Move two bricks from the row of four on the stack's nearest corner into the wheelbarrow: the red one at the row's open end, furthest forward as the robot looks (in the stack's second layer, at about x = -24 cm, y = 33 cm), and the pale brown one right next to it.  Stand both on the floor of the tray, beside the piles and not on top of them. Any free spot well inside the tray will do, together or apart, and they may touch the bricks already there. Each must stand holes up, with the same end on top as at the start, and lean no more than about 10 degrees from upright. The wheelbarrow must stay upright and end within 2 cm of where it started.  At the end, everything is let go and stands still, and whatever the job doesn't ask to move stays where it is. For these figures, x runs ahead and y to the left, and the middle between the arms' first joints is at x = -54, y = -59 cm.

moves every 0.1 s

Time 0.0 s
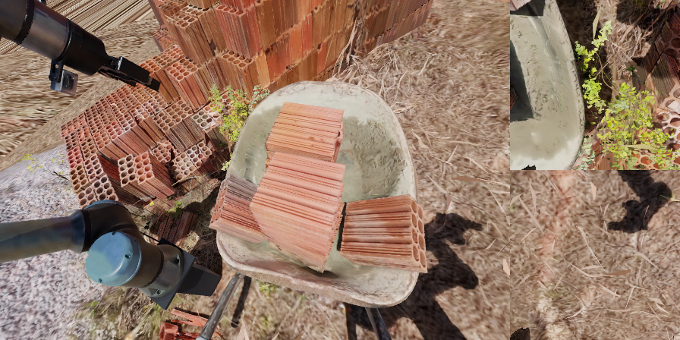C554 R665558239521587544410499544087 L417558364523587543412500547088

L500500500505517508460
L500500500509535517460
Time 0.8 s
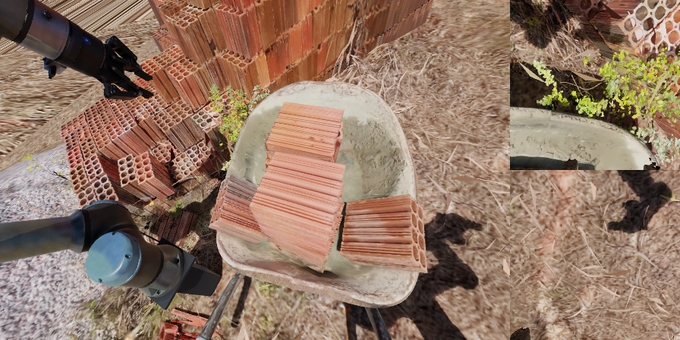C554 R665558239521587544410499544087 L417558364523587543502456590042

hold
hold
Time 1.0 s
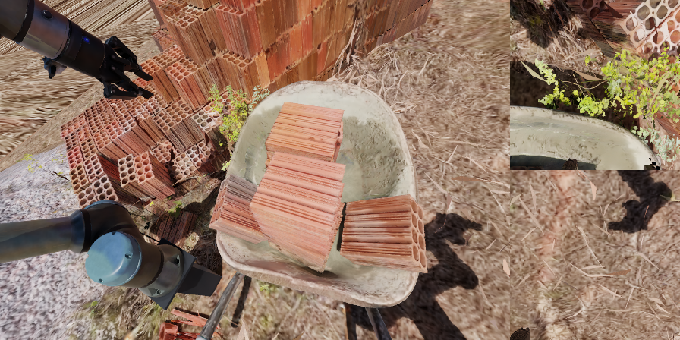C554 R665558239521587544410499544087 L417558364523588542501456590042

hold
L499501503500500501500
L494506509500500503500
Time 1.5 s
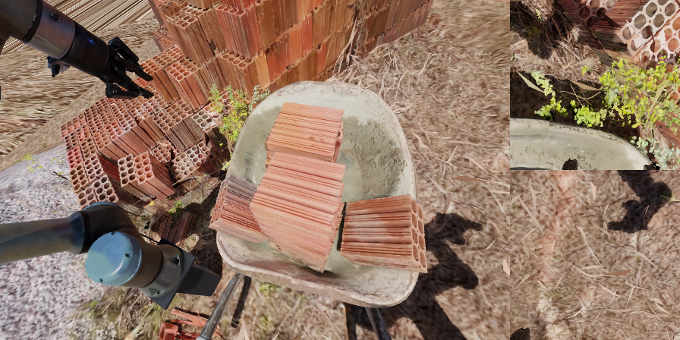C554 R665558239521587544410499544087 L414561369519589542504457590042

L465532536495502512500
L455538541494502513500
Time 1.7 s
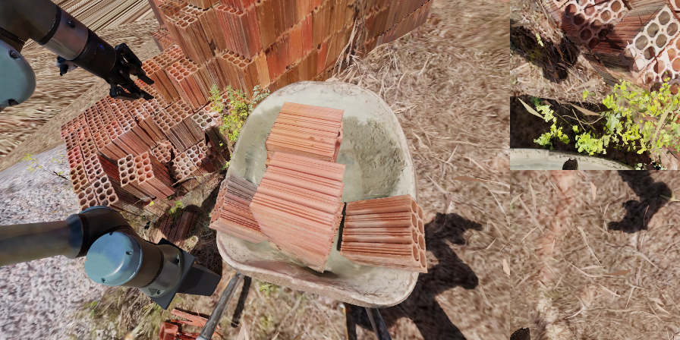C554 R665558239521587544410499544087 L409566373514591539507459591042

L443545542492503513500
L431552541490504512500
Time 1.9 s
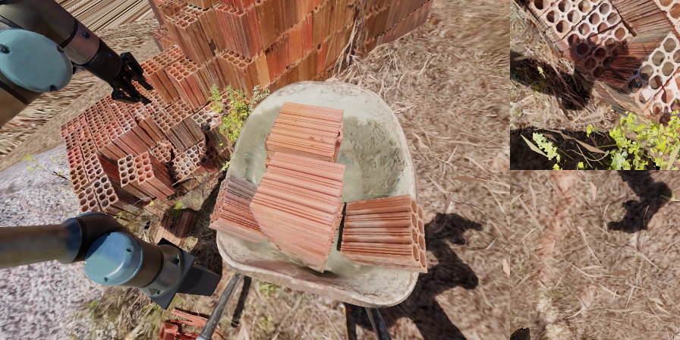C554 R665558239521587544410499544087 L396576383505594533513466593042

L420558537488505510500
L412562530487505508500
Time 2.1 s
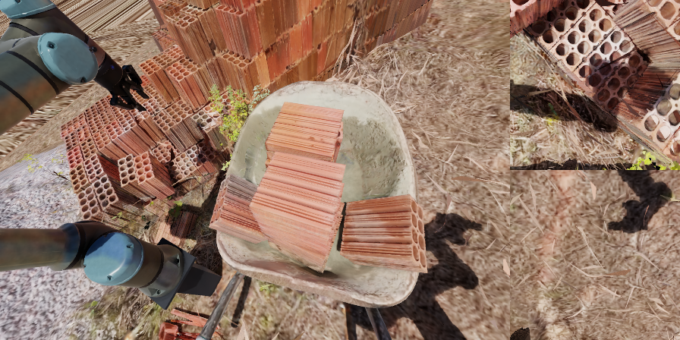C554 R665558239521587544410499544087 L382587390500597526518474595042

L407564520487504506500
L405564510487504504500
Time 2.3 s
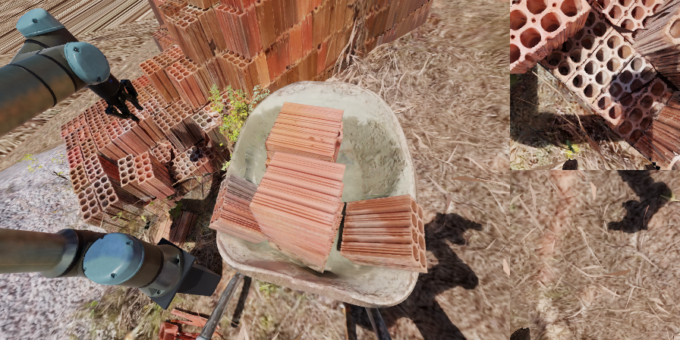C554 R665558239521587544410499544087 L369595393498598520521481596042

L408563500488504502500
L414560492488504499500
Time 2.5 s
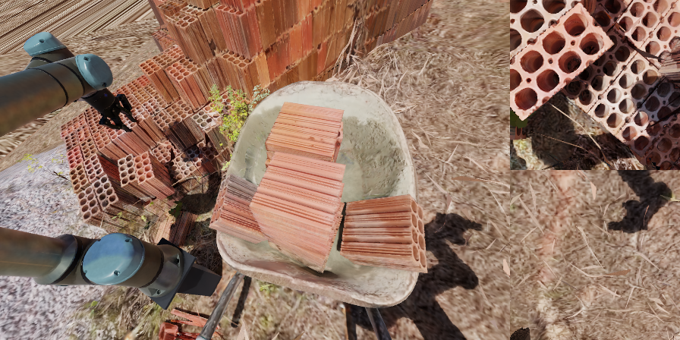C554 R665558239521587544410499544087 L348610393497599510524491597042

L424553486490504498500
L437545484492503497500
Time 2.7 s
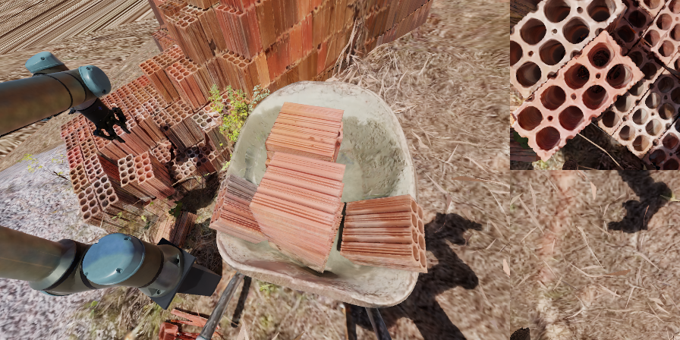C554 R665558239521587544410499544087 L334619390498600504526497596042

L453534485495502498500
L472521490497501498500
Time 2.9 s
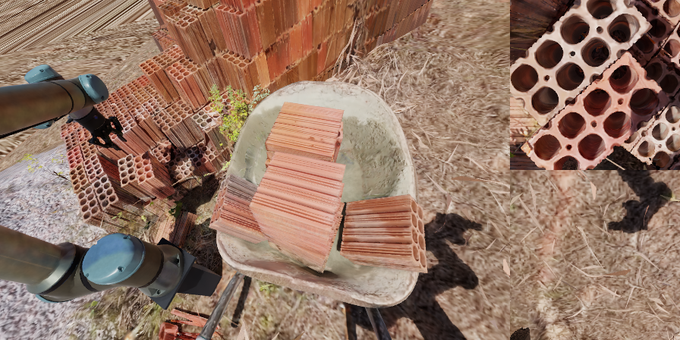C554 R665558239521587544410499544087 L326625387500600501527499596042

L488509495
L497503498
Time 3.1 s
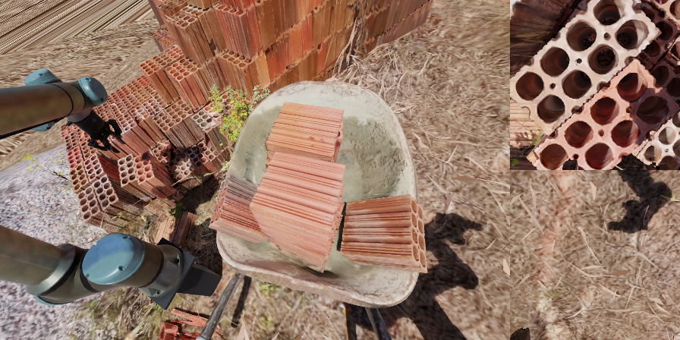C554 R665558239521587544410499544087 L325626387500600500528500596042

hold
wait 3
L500508501
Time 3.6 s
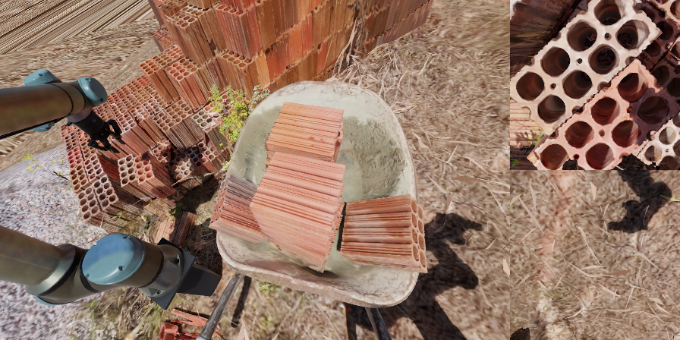C554 R665558239521587544410499544087 L324627387500600500528500596042

L501528504501500501500
L502552505502500502500
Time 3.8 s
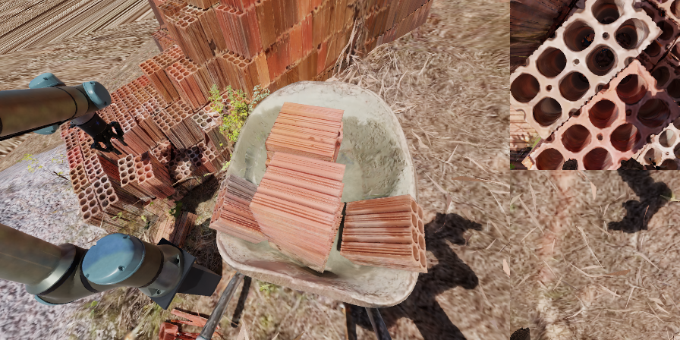C554 R665558239521587544410499544087 L325632387500600501528499596042

L503569502503500502500
L504571497503501502500
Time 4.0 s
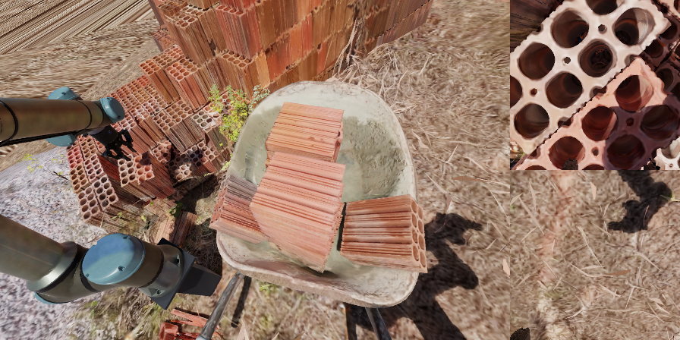C554 R665558239521587544410499544087 L325645388498600503528497596042

L504562494
L504541494502501501500
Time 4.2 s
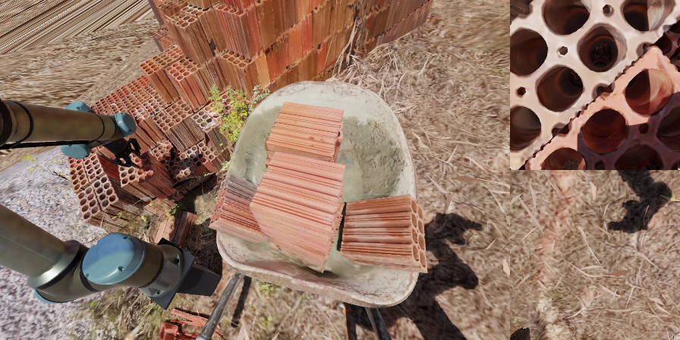C554 R665558239521587544410499544087 L326656386498600504529496596042

L502519497
L501504499
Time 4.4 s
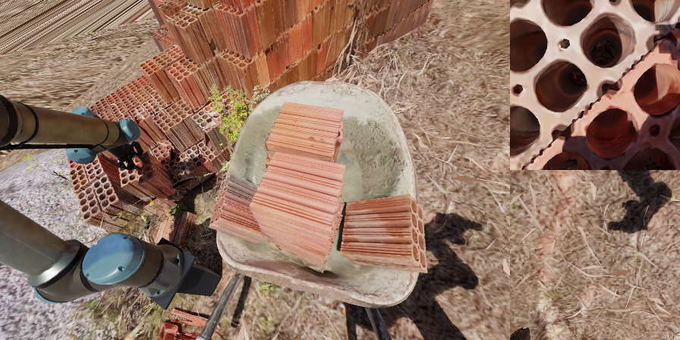C554 R665558239521587544410499544087 L326659386497600505529496596042

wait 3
L500502499
L500505498499500500500
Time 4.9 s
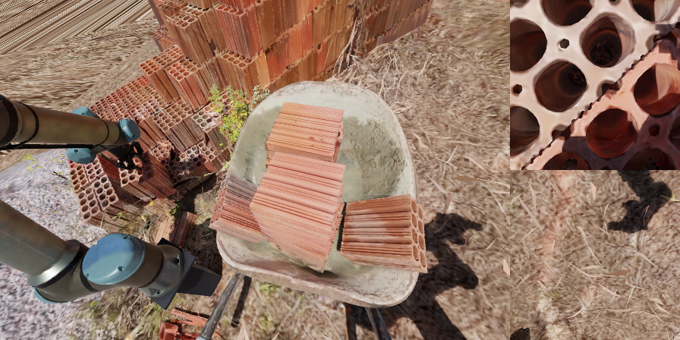C554 R665558239521587544410499544087 L326659386497600505529496596042

L500506498
L499505499
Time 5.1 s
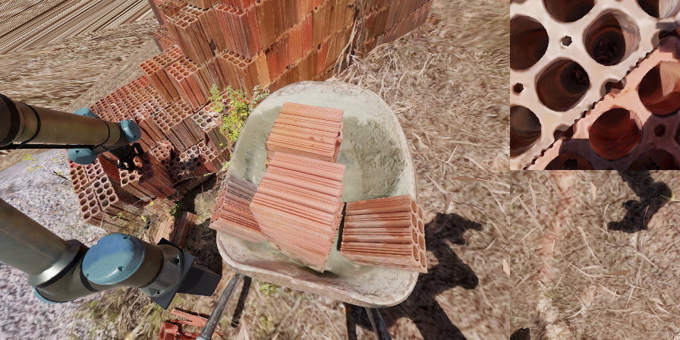C554 R665558239521587544410499544087 L326660385498600504529496596042

L499503500
L499503500
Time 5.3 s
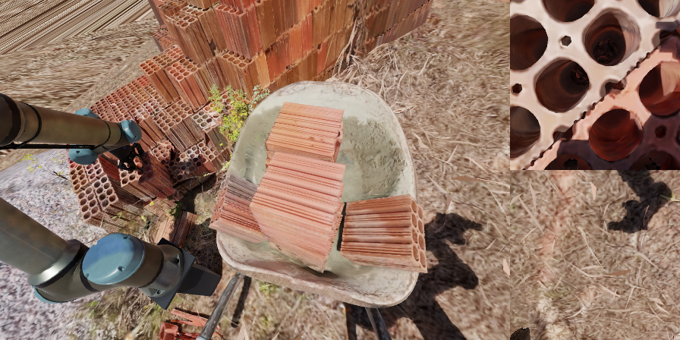C554 R665558239521587544410499544087 L326661385498600504529496596042

L500503500
L500504500
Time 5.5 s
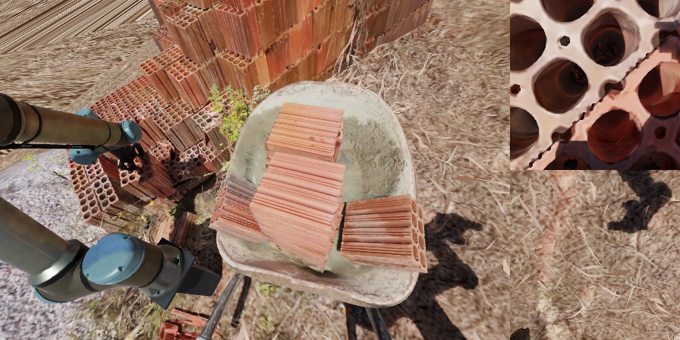C554 R665558239521587544410499544087 L326661386497600505529496596042

L500504500
L499504500
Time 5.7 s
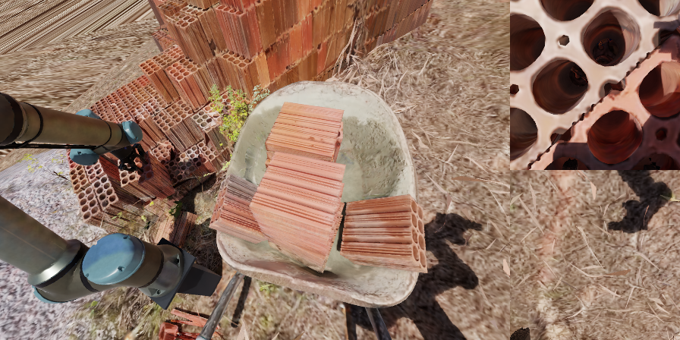C554 R665558239521587544410499544087 L326662386497600505529496596042

L499506500
L499508500
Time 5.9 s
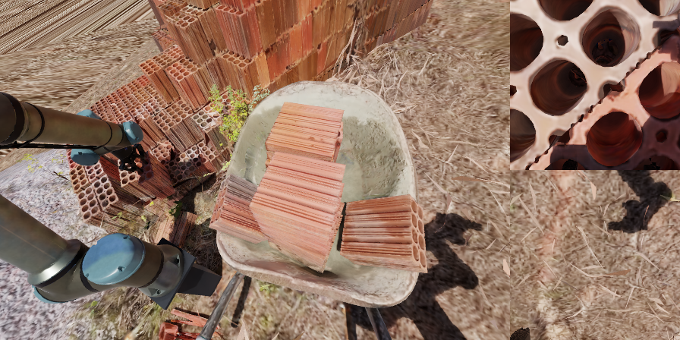C554 R665558239521587544410499544087 L326663386497600505529496596042

L500510500
L500511500
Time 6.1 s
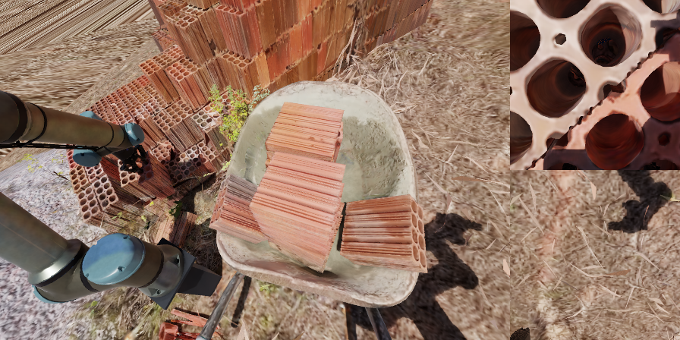C554 R665558239521587544410499544087 L326665386497600505529496596042

L500512500
L500512500
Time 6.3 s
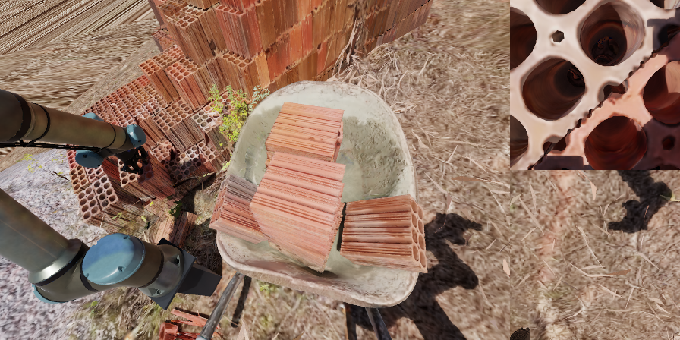C554 R665558239521587544410499544087 L326667386497600505529496596042

L500510500
L500508500
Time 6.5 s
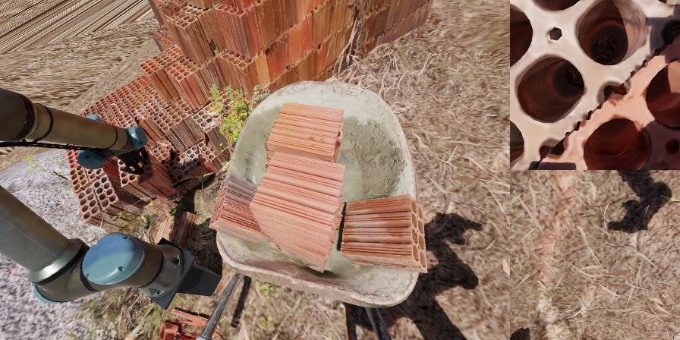C554 R665558239521587544410499544087 L326668386497600505529496596042

L500505500
L500504499
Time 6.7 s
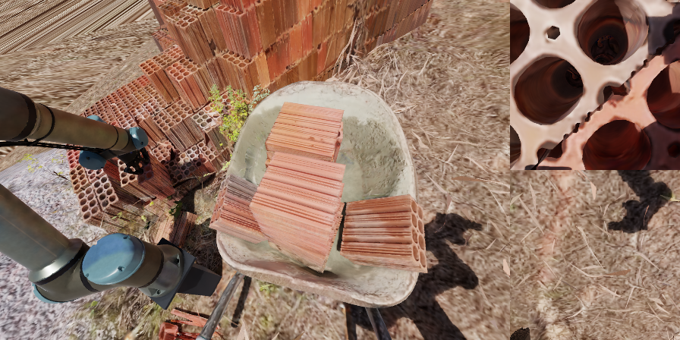C554 R665558239521587544410499544087 L326669386497600505529496596042

L500503499500499501494
L500502499500499501494
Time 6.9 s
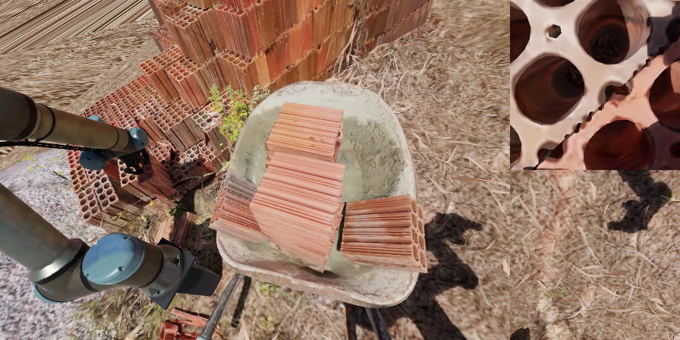C554 R665558239521587544410499544087 L326670386497600505529496596041

L500501500500500500493
L500500500
